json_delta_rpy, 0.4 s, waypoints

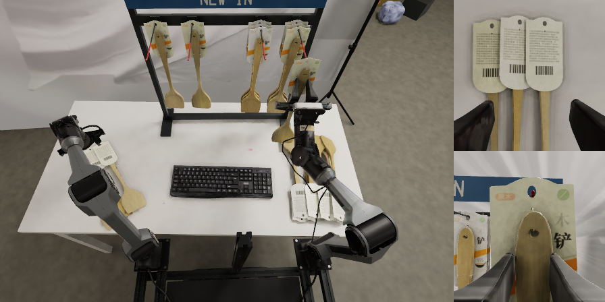R 413 -208 478, 92 -2 38, -2 -100 1, 27. L 361 565 191, 25 21 -95, 60 -80 -2, 65. Camera -146 24 1016, 51 0 -86, 0 -100 0

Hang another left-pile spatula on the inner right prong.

{"right": {"position": {"x": 5.8, "y": -1.1, "z": -1.2}, "rotation": {"roll": -0.2, "pitch": 0.1, "yaw": -0.6}, "grip": 0.00}, "left": {"position": {"x": -7.1, "y": -29.9, "z": -55.6}, "rotation": {"roll": 2.5, "pitch": 4.5, "yaw": 0.0}, "grip": 0.44}}
